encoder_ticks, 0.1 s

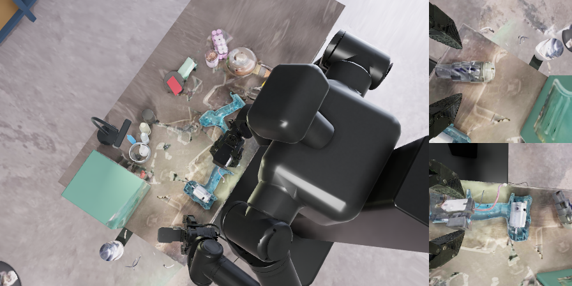R joints -5 -22 67 -111 38 60 48, 190 33 100, 3 34 -94, 100 1 4, 57. L joints 44 23 9 -118 67 41 43, 166 345 84, 27 15 -95, 50 -87 1, 78. Camera 81 267 1487, 12 -19 -97, -84 -54 0
1994,1799,2807,784,2483,2729,2599,57,2543,2311,2156,703,2808,2511,2538,78

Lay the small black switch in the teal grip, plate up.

1989,1867,2819,839,2489,2771,2594,38,2543,2311,2156,703,2808,2511,2538,78
